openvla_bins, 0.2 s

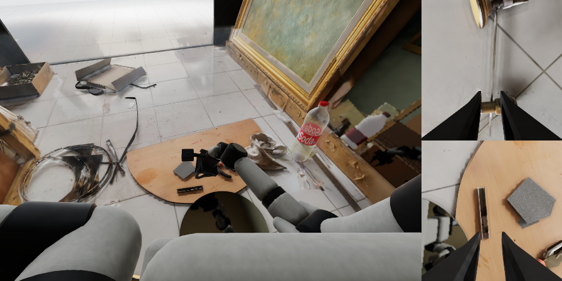R -51 132 750, -51 62 60, -7 -73 68, 27. L -336 354 567, 21 76 62, -49 63 -61, 24. Base. Camera 731, 0 -69 -72

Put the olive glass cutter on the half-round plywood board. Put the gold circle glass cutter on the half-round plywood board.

169 102 140 139 139 170 80 128 128 128 128 128 128 72 128 128 128
